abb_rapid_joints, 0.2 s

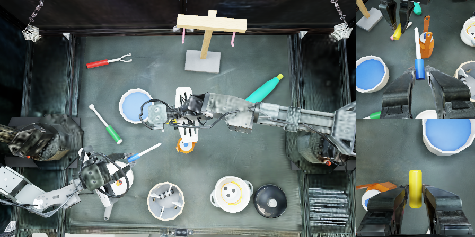R joints -12 13 2 11 51 -23, 71 23 142, -6 42 -91, 99 12 -2, 18. L joints -36 -23 39 56 60 -88, -46 138 224, 38 -71 -60, -88 -48 0, 13. Camera -3 -5 843, 11 3 -99, 1 -100 -3
T_ROB_R: MoveAbsJ [-12.5,12.9,2.5,11.4,50.8,-23.2], vmax, fine, tool0;
T_ROB_R: g_MoveTo 17.6;
T_ROB_L: MoveAbsJ [-36.3,-23.3,39.0,56.3,60.5,-88.1], vmax, fine, tool0;
T_ROB_L: g_MoveTo 12.9;

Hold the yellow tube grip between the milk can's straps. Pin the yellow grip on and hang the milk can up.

T_ROB_R: MoveAbsJ [-10.3,9.2,4.5,14.8,51.9,-29.4], vmax, fine, tool0;
T_ROB_R: g_MoveTo 0.0;
T_ROB_L: MoveAbsJ [-36.4,-22.8,38.0,56.5,60.1,-88.0], vmax, fine, tool0;
T_ROB_L: g_MoveTo 0.0;
